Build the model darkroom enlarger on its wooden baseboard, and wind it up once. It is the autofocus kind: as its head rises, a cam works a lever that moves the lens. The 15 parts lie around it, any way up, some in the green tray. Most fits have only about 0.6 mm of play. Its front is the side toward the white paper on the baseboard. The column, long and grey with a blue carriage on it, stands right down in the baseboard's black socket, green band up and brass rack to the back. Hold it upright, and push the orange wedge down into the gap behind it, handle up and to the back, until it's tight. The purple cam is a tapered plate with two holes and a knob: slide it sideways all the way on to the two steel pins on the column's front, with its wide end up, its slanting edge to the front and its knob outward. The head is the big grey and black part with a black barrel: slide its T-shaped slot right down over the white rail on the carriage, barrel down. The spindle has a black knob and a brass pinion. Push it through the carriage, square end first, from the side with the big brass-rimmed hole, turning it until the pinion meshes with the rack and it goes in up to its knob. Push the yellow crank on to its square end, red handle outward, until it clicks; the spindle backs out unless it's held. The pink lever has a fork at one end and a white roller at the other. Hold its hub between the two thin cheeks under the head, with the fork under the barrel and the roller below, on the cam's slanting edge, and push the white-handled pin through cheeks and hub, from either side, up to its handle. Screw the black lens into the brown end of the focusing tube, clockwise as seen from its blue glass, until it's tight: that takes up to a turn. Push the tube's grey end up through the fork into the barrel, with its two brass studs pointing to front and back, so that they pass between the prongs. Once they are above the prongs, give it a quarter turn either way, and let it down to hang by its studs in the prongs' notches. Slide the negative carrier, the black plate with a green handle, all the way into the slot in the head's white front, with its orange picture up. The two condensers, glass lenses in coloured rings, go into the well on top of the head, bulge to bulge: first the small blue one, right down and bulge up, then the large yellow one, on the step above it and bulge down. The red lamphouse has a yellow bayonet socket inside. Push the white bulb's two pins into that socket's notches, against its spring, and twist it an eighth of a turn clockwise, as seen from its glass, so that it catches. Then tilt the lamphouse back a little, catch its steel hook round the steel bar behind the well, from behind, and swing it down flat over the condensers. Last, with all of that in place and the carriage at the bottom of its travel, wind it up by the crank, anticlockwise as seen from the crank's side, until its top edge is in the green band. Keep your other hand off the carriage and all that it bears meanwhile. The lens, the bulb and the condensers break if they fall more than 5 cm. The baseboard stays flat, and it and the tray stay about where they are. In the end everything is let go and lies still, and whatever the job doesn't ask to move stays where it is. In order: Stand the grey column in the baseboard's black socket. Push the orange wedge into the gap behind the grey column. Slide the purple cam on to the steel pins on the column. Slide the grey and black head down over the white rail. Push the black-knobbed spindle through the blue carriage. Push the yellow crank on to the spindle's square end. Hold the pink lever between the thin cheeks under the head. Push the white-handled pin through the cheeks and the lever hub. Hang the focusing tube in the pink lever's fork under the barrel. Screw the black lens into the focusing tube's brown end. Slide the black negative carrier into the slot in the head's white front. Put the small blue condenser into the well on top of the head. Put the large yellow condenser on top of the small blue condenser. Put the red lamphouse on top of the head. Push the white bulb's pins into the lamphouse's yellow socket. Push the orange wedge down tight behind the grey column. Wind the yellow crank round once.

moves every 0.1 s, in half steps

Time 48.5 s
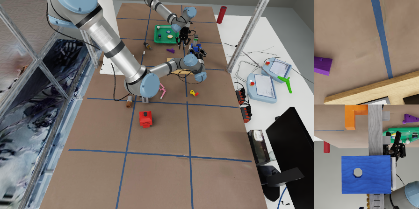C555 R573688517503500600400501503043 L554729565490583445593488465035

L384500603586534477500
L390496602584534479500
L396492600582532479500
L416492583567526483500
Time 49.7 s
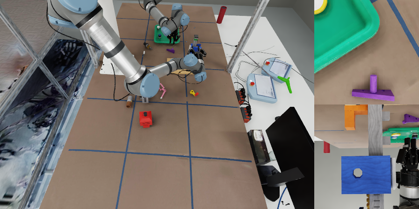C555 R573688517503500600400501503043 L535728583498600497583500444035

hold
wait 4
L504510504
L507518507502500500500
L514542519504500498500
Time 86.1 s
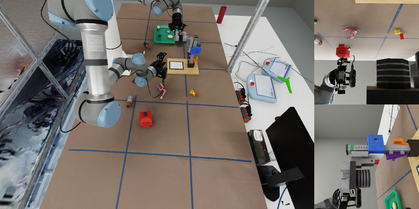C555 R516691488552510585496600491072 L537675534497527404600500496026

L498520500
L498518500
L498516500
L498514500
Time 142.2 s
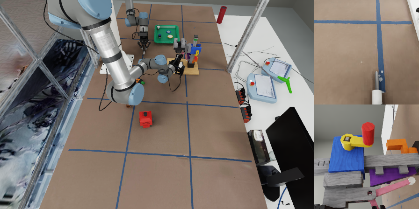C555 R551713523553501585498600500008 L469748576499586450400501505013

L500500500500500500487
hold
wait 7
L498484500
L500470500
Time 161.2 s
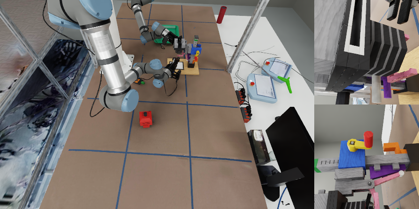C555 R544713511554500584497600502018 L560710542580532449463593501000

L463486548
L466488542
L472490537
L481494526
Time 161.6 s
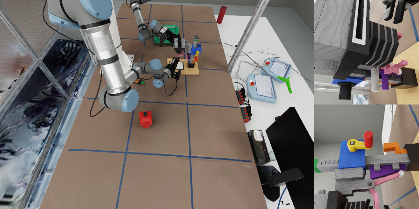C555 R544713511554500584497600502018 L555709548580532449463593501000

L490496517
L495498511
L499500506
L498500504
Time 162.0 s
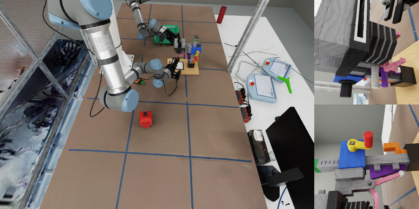C555 R544713511554500584497600502018 L554708549580532449463593501000

L500502504
hold
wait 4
R493502491494500497506 L497502508502502502514
R484504484487498495506 L492504519505502506510
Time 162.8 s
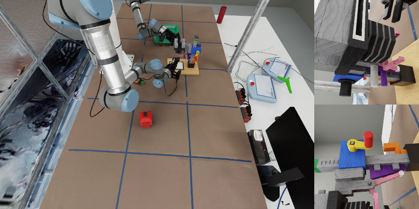C555 R544713511554500584497600501018 L554709550580532449463593501000

R464510462470496487512 L479510547514506515519
R443514440454494481512 L468516572520508522519
R412520409431488471514 L452524612532512533516
R389524383412484465512 L437532644541516542519
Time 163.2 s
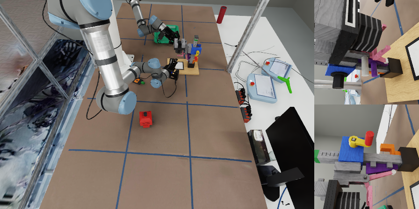C555 R538714505552511584505599484029 L550711557575543449456589510019

R366530362397474461515 L424536669548518549520
R351532347389466460512 L414536686552520555520
R341534336385456460515 L409536697554522556520
R335534329383448462512 L405534703555522558519
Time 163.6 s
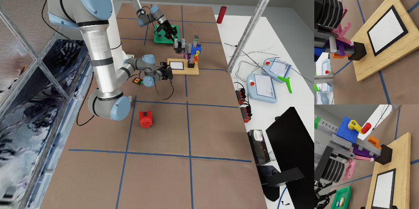C555 R521718488547540579525580445041 L541716579559567455440574532038

R330534325386438466515 L402532706555522558516
R328534323388432470511 L402528708555522558515
R328532321393424477515 L400524708554522556506
R328532321398418483512 L400522708554520556506
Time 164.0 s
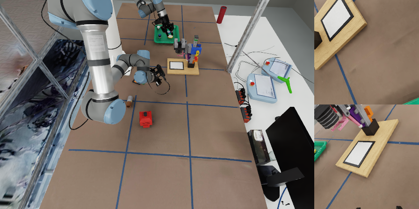C555 R501723467535569563551543425053 L530720604537588469430548553053

R328532321404412490509 L402518706552520557500
R328530321409408498506 L403516704552520555500
R328530321416404505500 L413512682546518549500
R328528321419402513500 L421508663541516544500
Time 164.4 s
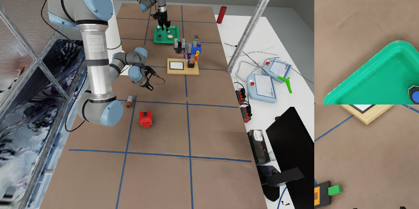C555 R481727446517589541578514439060 L519722628514598488427518566054

R328528323428402520500 L439504625532512535500
R330526325432402525500 L454502595523508528500
R346524342445412528500 L470500560516506516500
R364522358453422531500 L484498536509504511500
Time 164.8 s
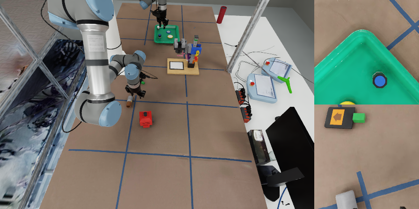C555 R461731426497599517595508471060 L513723640501600499429502570054

R393516389467440526500 L490498519505502506500
R421510416476456521500 L495498509
R448506445485472514500 L498498504
R468504467491484509500
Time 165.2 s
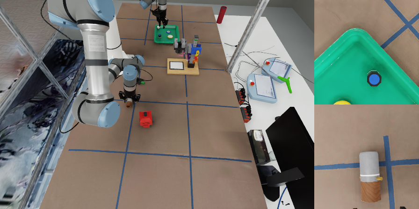C555 R451732415486599504598514489060 L512723642500600500429500571054

R484502482494492505500
R491500489
R495500492
R498500496
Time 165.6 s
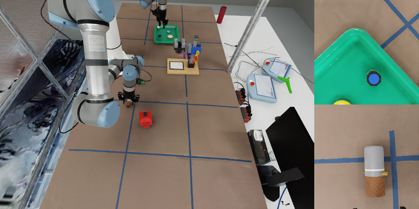C555 R449733413484599502598516492060 L512723642499600500429500571054

hold
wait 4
R499510510
R498518520
R497526532
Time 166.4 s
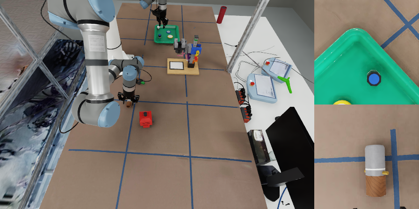C555 R449733413484599501598516492060 L512723642500600500429500571054

R498532540
R497530532
R499526524
R498530514
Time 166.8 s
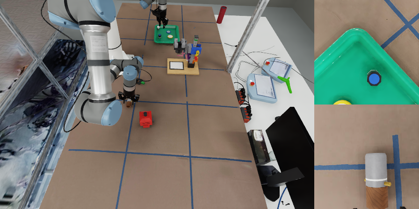C555 R448737417484599501598516492060 L512723642500600500429500571054

R497534510
R495540507
R494544505
R492546505
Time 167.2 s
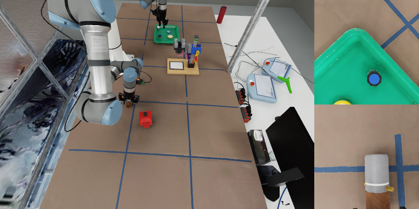C555 R448741418484599501598516492060 L512723642500600500429500571054

R492546503
R494538503
R496532502
R498522504
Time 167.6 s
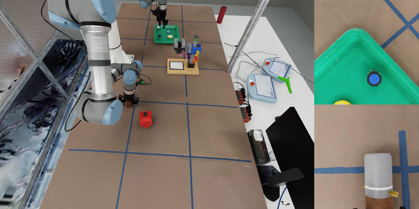C555 R447746418484599501598516492060 L512723642500600500429500571054

R498514504
R500508504
R500504504
hold
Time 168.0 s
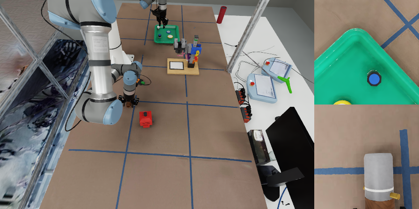C555 R447747418484599501598516492060 L512723642500600500429500571054

hold
hold
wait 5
R500498498500500500460
R500498498500500500460
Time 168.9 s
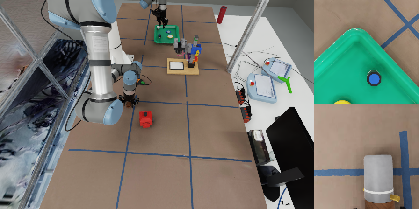C555 R447748418484599501598516492060 L512723642500600500429500571054

R500498498500500500460
hold
R500500498500500500460
R500500498500500500462
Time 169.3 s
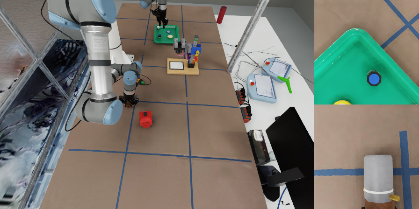C555 R447747418484599501598516492037 L512723642500600500429500571054

R500500500500500500463
R500500500500500500463
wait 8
L495508494
L491516491
L482538482
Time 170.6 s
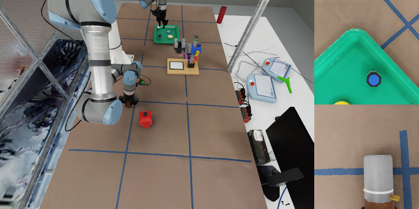C555 R447747418484599501598516492037 L511723642499600500429499571054

L473558473
L473568471
L473574473
L482572478
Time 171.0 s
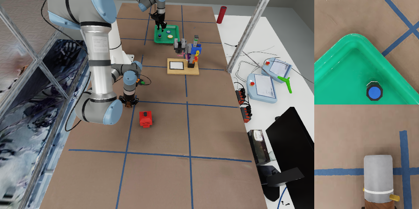C555 R447747418484599501598516492037 L508731639499600500429499571054

L488568485
L493564491
L497560494
L498548496
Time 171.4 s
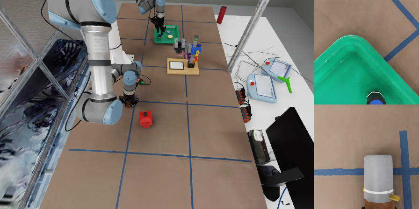C555 R447747418484599501598516492037 L507739638499600500429499571054

L500540498
L500526498
L500516498
L500508498
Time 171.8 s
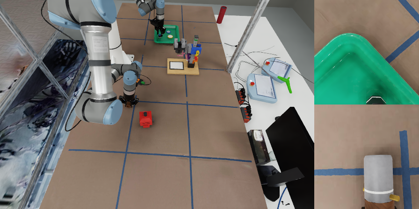C555 R447747418484599501598516492037 L507742638499600500429499571054

L500504498
hold
hold
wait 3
L500500500500502500460
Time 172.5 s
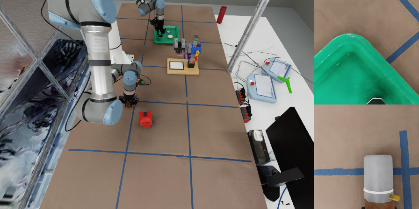C555 R447747418484599501598516492037 L507743637500600500429500571054

L500500500500502500460
L500500500500502500460
hold
L500500500500500500462
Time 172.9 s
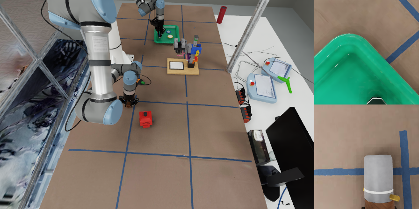C555 R447747418484599501598516492037 L507743637500600500430500571030

L500500500500500500470
L500500500500500500470
L500500500500500500470
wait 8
R500486500
R500470500
R505446508502504498490
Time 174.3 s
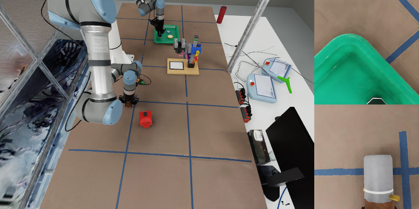C555 R447746418484599501598516492037 L507743637500600500430500571030

R507426513504506498490
R522420536507514493490
R534420559511522489490
R554416595518536484490
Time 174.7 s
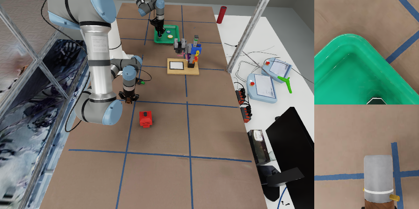C555 R449737422487599504598514488037 L507743637500600500430500571030

R572412625524546479490
R585404652532556476490
R595398669538564476490
R598394681542568479490 L500488500
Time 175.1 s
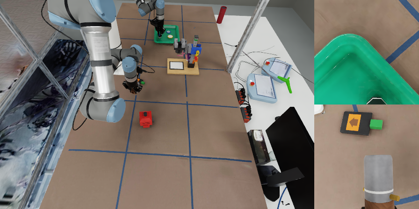C555 R457728436496599516595508471037 L507743637500600500430500571030

R601392686546570481490 L500478500
R601394690551570484490 L500450500
R601394692553570488490 L500426500498498500490
R602396696557570492490 L495414490490488505490
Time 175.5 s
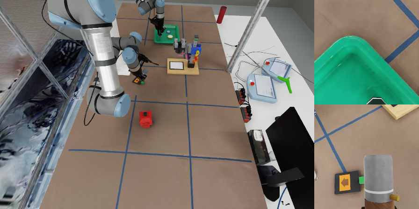C555 R471714461513593535582510443037 L507738637500600500430500571030

R600398696560570496490 L492410481485478510490
R600400698563570501490 L486412461472460521490
R598400701565568505490 L482418446461444528490
R596402701567566509490 L480414426448428538490
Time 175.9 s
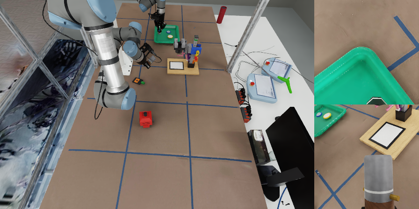C555 R483703485527581552563526427037 L506728633493599489420501560030

R596406703570564511490 L478408412436414543490
R594408703572562514490 L480406410435410547490
R593410705574560518490 L482404407433408548490
R593412705577556522490 L484404411435410547490
